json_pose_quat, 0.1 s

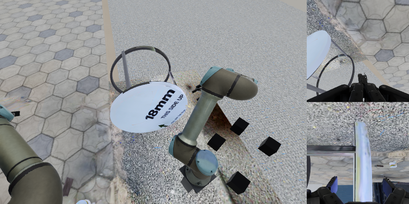R 439 -609 393, 27 82 -50, -94 33 2, 81. L 644 440 716, 46 -55 -70, 77 64 0, 1. Camera -69 118 1321, 53 -34 -77, -54 -84 0
{"right": {"position": [0.439, -0.609, 0.393], "rotation": [0.402, -0.499, 0.709, 0.296], "gripper": 0.081}, "left": {"position": [0.644, 0.440, 0.716], "rotation": [0.351, 0.389, 0.836, -0.164], "gripper": 0.001}}

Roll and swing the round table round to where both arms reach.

{"right": {"position": [0.437, -0.613, 0.378], "rotation": [0.409, -0.496, 0.704, 0.302]}, "left": {"rotation": [0.351, 0.388, 0.836, -0.164], "gripper": 0.000}}
